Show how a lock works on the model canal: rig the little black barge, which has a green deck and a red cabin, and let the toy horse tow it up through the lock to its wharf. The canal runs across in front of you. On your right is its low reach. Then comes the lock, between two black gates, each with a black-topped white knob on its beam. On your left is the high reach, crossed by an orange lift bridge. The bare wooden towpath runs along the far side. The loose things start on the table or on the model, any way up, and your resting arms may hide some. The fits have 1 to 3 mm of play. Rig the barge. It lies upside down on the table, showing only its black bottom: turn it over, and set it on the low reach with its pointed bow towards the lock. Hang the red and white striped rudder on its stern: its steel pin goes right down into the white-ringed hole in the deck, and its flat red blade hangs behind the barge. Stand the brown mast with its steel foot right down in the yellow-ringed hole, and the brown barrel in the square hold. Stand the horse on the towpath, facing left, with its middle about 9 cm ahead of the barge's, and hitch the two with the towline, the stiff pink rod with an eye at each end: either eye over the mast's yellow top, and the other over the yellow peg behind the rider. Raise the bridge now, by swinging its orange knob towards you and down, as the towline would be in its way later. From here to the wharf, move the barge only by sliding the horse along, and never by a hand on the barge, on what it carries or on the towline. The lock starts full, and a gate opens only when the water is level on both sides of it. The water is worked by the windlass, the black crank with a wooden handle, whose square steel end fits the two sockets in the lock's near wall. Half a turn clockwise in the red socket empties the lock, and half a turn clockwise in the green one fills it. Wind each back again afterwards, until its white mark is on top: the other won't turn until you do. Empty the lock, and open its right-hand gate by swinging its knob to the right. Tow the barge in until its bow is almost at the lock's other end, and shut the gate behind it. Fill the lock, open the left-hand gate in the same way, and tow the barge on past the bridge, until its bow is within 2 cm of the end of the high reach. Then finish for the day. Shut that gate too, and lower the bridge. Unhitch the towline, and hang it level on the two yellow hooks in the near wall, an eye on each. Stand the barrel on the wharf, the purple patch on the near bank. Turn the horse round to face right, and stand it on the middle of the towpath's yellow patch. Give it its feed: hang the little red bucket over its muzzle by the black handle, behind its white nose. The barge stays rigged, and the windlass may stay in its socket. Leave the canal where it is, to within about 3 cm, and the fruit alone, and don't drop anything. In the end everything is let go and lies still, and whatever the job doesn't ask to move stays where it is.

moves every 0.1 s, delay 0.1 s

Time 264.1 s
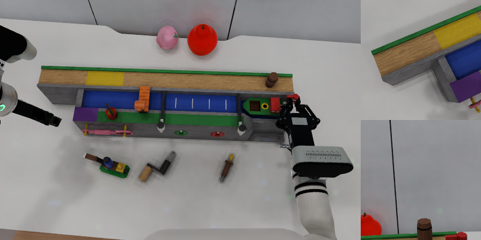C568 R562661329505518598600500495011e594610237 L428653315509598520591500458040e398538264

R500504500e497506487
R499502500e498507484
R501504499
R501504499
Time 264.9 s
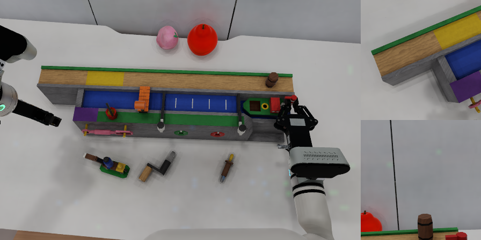C568 R562664329505518598600500495011e592613230 L428653315509598520591500458040e398538264

R500506500
R499505500e492506490
R498503500e494505490
R501504499
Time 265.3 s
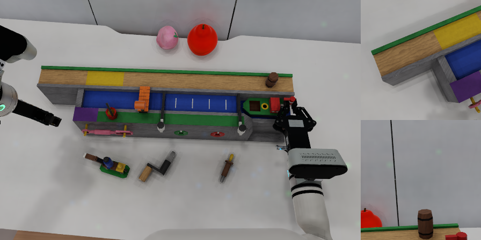C568 R562666329505518598600500495011e590614228 L428653315509598520591500458040e398538264

hold
hold
hold
R500500500500501500514
R500500500500501500508
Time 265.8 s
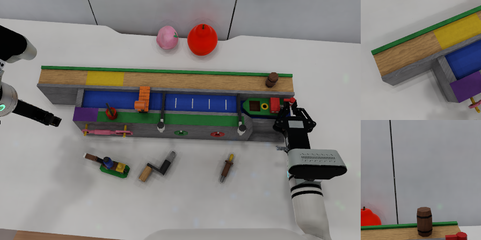C568 R562666329506518598600500494012e590615227 L428653315509598520591500458040e398538264

R500501499500500501505
hold
hold
hold
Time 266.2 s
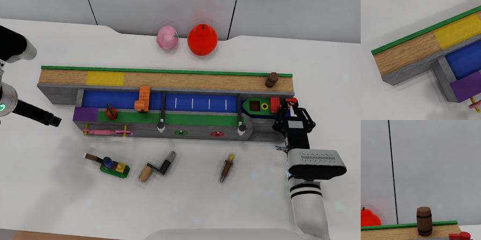C568 R562666329506518598600500494019e590615227 L428653315509598520591500458040e398538264

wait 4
R500498491
R499496481
R499495476
R499496476e502501473
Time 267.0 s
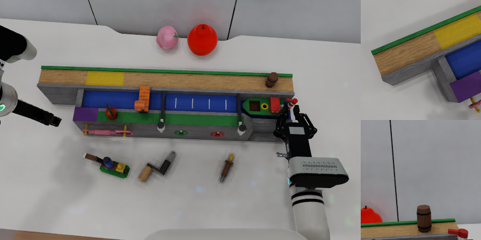C568 R561665323505518598600500494019e592614222 L428653315509598520591500458040e398538264

R497481489492500500500e515493472
R495467501483500500500
R487456512482499505508
R483463514480499505508
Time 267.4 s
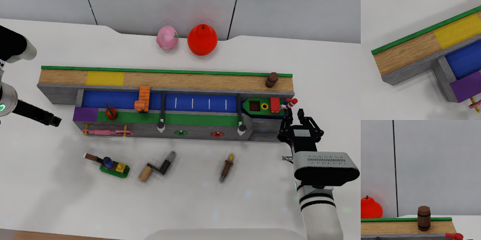C568 R561657321507539592600496494021e597611220 L428653315509598520591500458040e398538264

R480474517479498504514
R479484519479497504510
R483496517479497502506
R487502516479498501500
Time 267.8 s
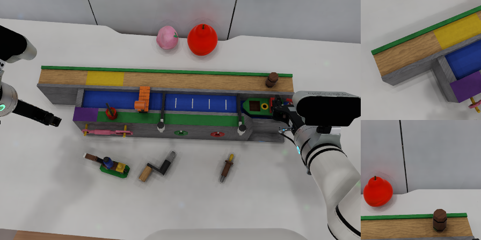C568 R553654326501569573600500499035e599605238 L428653315509598520591500458040e398538264

R494501511488499500500
R499495508
hold
hold
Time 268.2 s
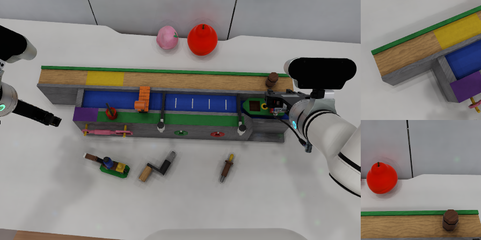C568 R552654328500576565600500499035e597601250 L428653315509598520591500458040e398538264

hold
R499500509
R500501518500501500500
R500501523
R498502522
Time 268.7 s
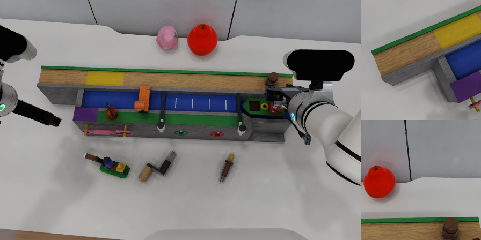C568 R553655334502576565600499498035e596600252 L428653315509598520591500458040e398538264

R497507518
R498512515
R498514511
R498513509
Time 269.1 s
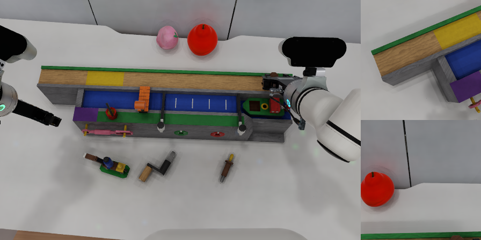C568 R553658341502576565600500498035e594599254 L428653315509598520591500458040e398538264

R497509507
R498506505
R498502502
R498501500
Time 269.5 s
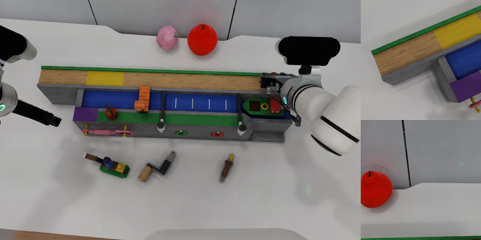C568 R553661343502576565600500498035e592600255 L428653315509598520591500458040e398538264

R497500500
R497500500
R498500500
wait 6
R499500500500500499475
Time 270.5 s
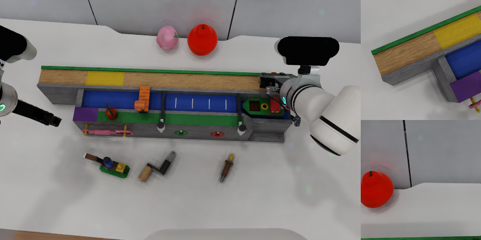C568 R552661343501576565600500498035e592600255 L428653315509598520591500458040e398538264

R499500500500500499475
R500500500500501500485
R501500500500501500489
R501500500500500500489
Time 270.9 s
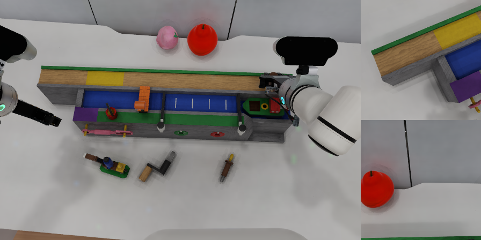C568 R552661343502576565600499498022e592600255 L428653315509598520591500458040e398538264

R501500500500500500489
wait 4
R500488500
R500475500
R490475490501501500490
R482484478501502500490
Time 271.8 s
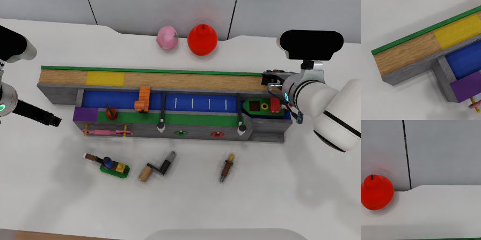C568 R552654341503576565600499495022e591599256 L428653315509598520591500458040e398538264

R476500473499501500490
R477509476500501500490
R484517482
R488522487
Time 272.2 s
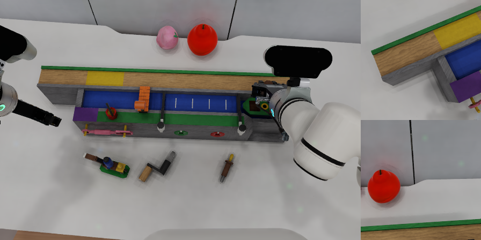C568 R544657332505576565600499494022e588602255 L428653315509598520591500458040e398538264

R495521494
R497519496499500501490
R499511498
R499504499
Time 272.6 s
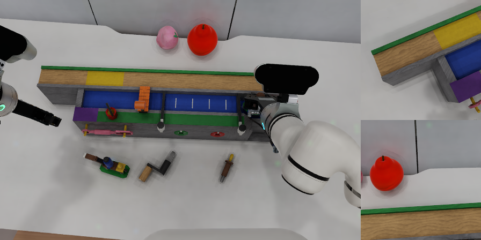C568 R543664330505576565600500493022e586605253 L428653315509598520591500458040e398538264

R498500500
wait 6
R499502500
R499504500
R499503500
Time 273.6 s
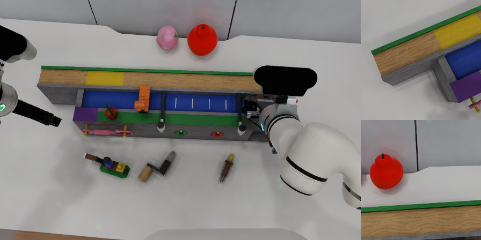C568 R543664331504576565600500493022e586606253 L428653315509598520591500458040e398538264

R500502500
R501502500
R501503499
R501503499
